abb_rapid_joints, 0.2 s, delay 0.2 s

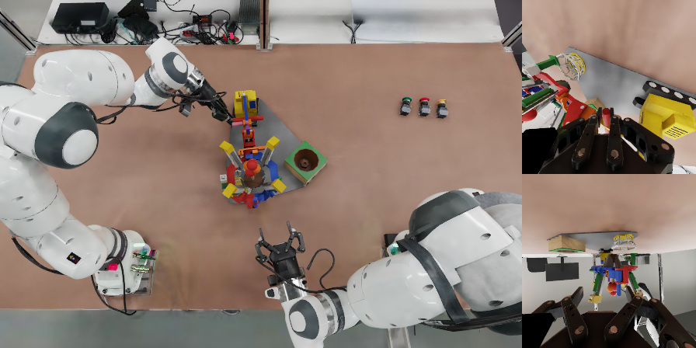R joints 100 27 14 -129 -82 87 -23, 61 -17 180, 96 25 -13, -25 97 2, 84. L joints -34 22 7 -114 -55 122 -95, 467 140 163, -30 -58 -76, 89 11 -44, 16. Camera -83 20 1058, 34 0 -94, 0 -100 0
T_ROB_R: MoveAbsJ [100.2,26.5,13.7,-129.2,-81.9,86.8,-22.5], vmax, fine, tool0;
T_ROB_R: g_MoveTo 84.0;
T_ROB_L: MoveAbsJ [-33.5,21.7,7.5,-114.4,-55.1,121.6,-94.6], vmax, fine, tool0;
T_ROB_L: g_MoveTo 16.4;

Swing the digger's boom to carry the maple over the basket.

T_ROB_R: g_MoveTo 84.5;
T_ROB_L: MoveAbsJ [-30.8,23.0,9.3,-110.0,-50.5,115.1,-91.7], vmax, fine, tool0;
T_ROB_L: g_MoveTo 0.1;
